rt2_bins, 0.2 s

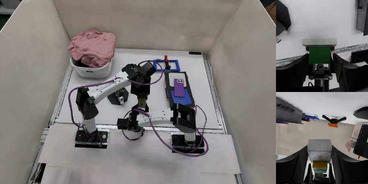R 178 -5 128, 75 -19 -64, 10 98 -16, 50. L 228 2 204, 29 -18 -94, -9 -98 16, 58. Camera -200 26 988, 49 0 -87, 4 -100 2

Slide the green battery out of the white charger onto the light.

0 128 128 128 128 128 128 157 128 128 128 128 128 128 83
